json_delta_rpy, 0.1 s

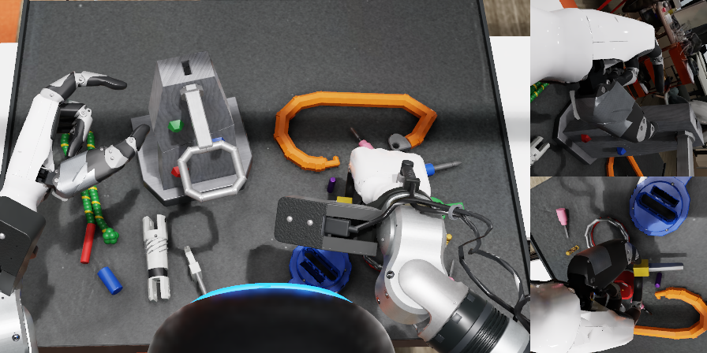R 335 -108 54, 2 24 -97, 99 -13 -1, 12, tips 5 87 180, -5 117 177, -14 82 116, -32 84 115, -51 89 116. L 367 125 228, 47 -88 1, -87 -46 -18, 42, tips -2 -68 185, -12 -128 180, -21 -81 116, -38 -83 114, -56 -87 113. Camera 2 17 861, 42 -3 -91, -1 -100 3

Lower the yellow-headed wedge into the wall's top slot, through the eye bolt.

{"right": {"grip": 0.00}, "left": {"grip": 0.41}}
